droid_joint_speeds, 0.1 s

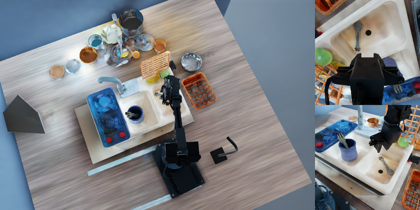R joints -21 -7 27 12 71 98, 245 -61 105, 7 20 -98, -85 53 5, 29. Camera -27 76 1131, 23 -9 -97, -41 -91 -1

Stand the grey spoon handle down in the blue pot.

[0.05, 0.29, 0.13, -0.50, -0.32, 0.44, 0.47]
